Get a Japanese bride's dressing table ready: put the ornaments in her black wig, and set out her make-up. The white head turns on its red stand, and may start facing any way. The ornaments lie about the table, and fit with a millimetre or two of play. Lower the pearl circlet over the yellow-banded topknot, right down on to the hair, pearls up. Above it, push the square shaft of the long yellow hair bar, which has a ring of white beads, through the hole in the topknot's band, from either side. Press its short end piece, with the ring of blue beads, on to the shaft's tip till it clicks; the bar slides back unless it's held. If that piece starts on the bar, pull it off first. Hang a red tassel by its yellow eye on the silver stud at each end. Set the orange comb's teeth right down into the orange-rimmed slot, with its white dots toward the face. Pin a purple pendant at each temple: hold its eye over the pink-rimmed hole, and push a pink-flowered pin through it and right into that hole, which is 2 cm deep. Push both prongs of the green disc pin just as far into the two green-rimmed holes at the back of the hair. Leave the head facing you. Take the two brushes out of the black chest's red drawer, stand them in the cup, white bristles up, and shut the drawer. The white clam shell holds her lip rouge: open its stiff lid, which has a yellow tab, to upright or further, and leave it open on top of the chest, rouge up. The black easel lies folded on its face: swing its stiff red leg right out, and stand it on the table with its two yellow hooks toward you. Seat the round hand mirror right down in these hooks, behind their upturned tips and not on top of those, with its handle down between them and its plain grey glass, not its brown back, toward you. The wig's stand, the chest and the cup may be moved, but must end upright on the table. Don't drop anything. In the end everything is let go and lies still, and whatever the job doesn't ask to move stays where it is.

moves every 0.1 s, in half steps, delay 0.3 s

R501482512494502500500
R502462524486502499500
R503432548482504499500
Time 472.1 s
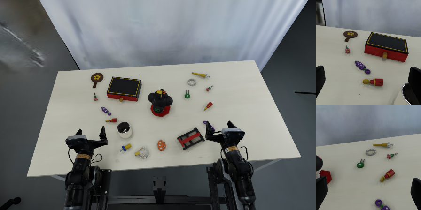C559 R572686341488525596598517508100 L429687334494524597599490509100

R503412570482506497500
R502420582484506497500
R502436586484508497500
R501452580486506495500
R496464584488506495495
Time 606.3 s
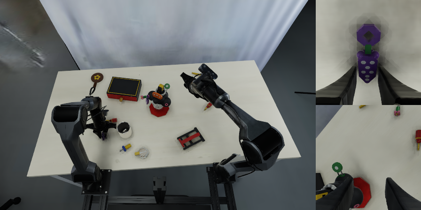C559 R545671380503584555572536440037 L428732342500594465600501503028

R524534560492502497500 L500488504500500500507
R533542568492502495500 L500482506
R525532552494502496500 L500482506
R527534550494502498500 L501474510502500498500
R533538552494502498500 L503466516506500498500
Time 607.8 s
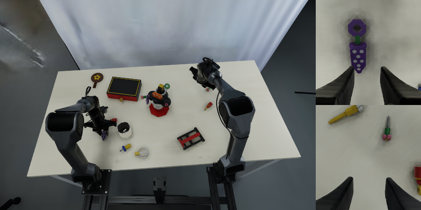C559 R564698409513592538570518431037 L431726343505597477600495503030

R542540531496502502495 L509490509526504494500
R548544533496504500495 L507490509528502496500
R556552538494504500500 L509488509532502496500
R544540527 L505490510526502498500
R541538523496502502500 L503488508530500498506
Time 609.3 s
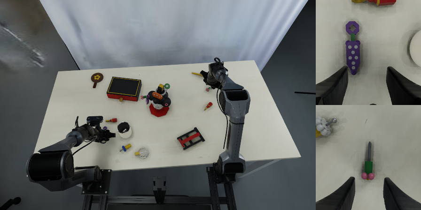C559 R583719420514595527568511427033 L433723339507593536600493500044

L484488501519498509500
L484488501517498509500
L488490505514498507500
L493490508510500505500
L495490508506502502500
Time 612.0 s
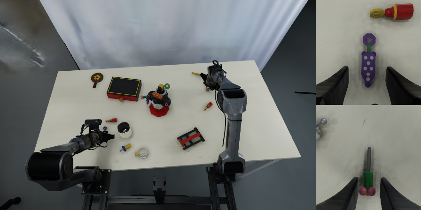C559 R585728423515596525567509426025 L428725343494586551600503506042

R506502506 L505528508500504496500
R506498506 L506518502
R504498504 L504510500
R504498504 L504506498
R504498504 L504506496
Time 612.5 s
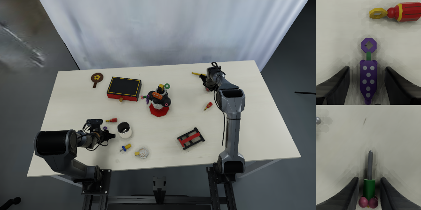C559 R585732424515596525567509426024 L428731346498586551600500504040

R504498502502500498482 L504504496500502498490
R502500502502500498482 L504504496500502500490
R502500500500500500490 L504504496498502500495
R498502498498500500494 L502504494
R498502496498500500494 L500504494
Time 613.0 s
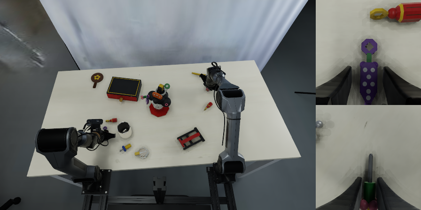C559 R585732425516595526567510426014 L428732347498585552600500504033

R498502496500500500494 L500504494
L500502494498500500478
L500502496498500500478
L500502496498500500490
L500502496500500500491
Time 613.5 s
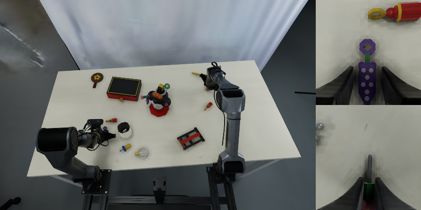C559 R586732425516595527567510426012 L428732347498586552600500503025

L500502496500500500491
R500486498
R500474498
R500468498
R500454498 L498480498500498502490
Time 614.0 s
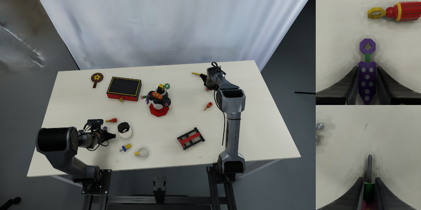C559 R586732425516595527567510426012 L428732347498586552600500503019

R498444502 L496460498500496504490
R498452504 L496464500
R497466508 L498476506
R498480506 L499482516504496498490
R498486506 L501484520506498498490
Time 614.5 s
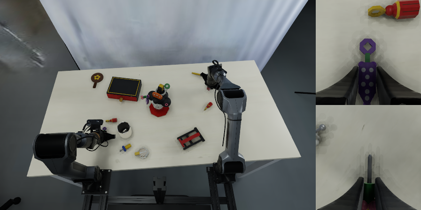C559 R586726424517595526566508426012 L428729344496587549600502503019

R498486506 L501484522508498499490
R498486506 L501484522508500501490
R498488504 L499486518506500500490
R500490504 L499492510
R500494502 L500496504
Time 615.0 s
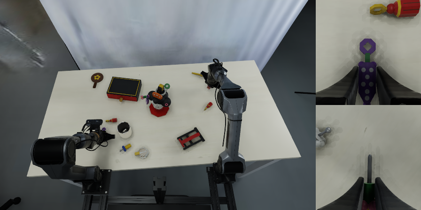C559 R586725424517595526567509426012 L428729344496587549600502505019

hold
hold
hold
hold
R477496482496494506489 L506486506508504501490
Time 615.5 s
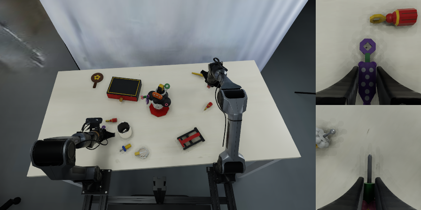C559 R585723424516595527567510426012 L428727346496586551600502505019

R452494463491490511490 L511472511518510503490
R435494448489484515490 L515462515524514506490
R426496439489482517490 L517460513526518508490
R420498436489480519490 L517462511526516508490
R443502456491486513490 L512476505518510505490
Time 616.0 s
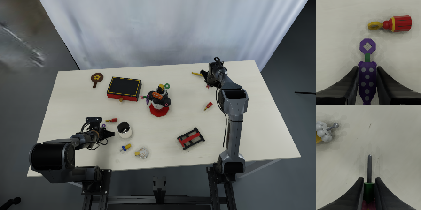C559 R583721422512596526568511428012 L429724348497583556600502502019

R445498460495486516490 L512474503518510505490
R439492454495484518490 L512468503522510505490
R430488445495480520490 L514460505526512506490
R445492460497486516490 L510472503520510505490
R445492460497486516490 L510472503520510505490
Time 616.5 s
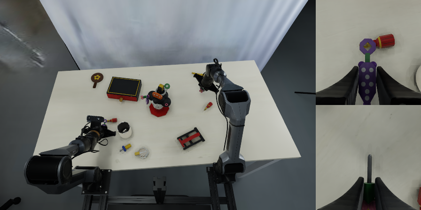C559 R570719412498598521574516435012 L431717350499573568599507493019

R439490454499484518490 L514470503522512507490
R434484445499482522490 L518464505523514510490
R449490460499486516490 L512474503518510507490
R447488460501488518490 L518480503516512507490
R443486454501486520490 L528484506514516507490
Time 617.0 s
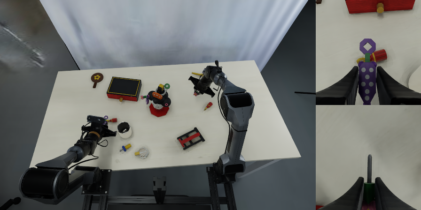C559 R559714403483597518578524442012 L434710352503562578598513486019

R436480444502484522490 L538482509515520509490
R451486461503488516490 L526486506512514507490
R451486459503488516490 L530490506509516509490
R447482452505488520490 L540494507507520509490
R440478444504486522490 L551492512509524511490
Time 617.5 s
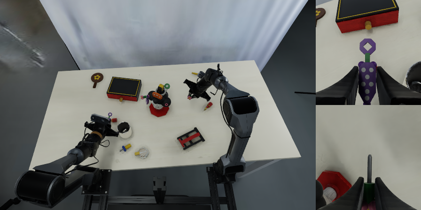C559 R548709393468593516579536450012 L440705354509554584595520476019

R455486459503490516490 L537492511507516509490
R453486459505490518490 L537490513509516509490
R451484451505488520490 L543490511511518509490
R444480440506486524490 L553490512513524511490
R457486457505490516490 L537490511511516509490
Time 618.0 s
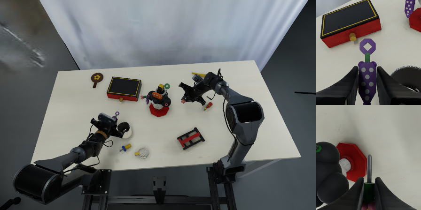C559 R537703383453587515577549459012 L449703355519551584589528463019

R453492457503490516490 L540490509511516509490
R447498452501488518490 L548492505511518511490
R438500444501486522490 L556490504513522513490
R434504441501486522490 L568490501517528515490
R434506441501486522490 L576488497519530517490
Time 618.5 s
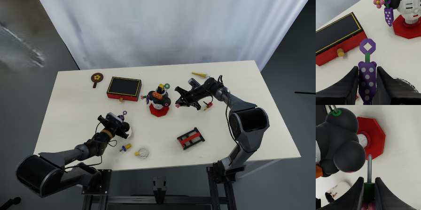C559 R527699373440579513572561467012 L459702355529547583580536452019

R453508459499490516490 L558490498515522513490
R475508478499496508490 L558490496517522513490
R492508493 L565492490519524513490
R500510496 L553494492517520511490
R500510496 L558494506521516513490
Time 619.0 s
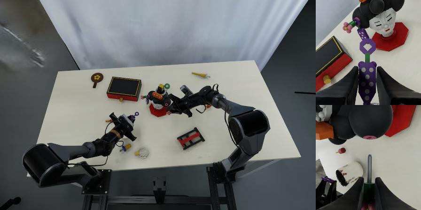C559 R516698364429570508566570473012 L472700354541543581566548442019

R500510496 L567494517523514518490
R500508498 L555494518521510513490
R500506498 L550496531521504515490
R500504498 L553502546523500516490
L556504554525500518490
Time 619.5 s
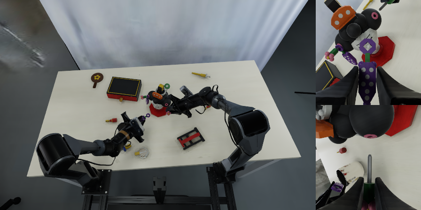C559 R516699364429570509566570473012 L487699354550537579549563440019

L555508552527498520490
L547512545525496520490
L539514539521496517490
L530512534519496513490
L518510523513496509490
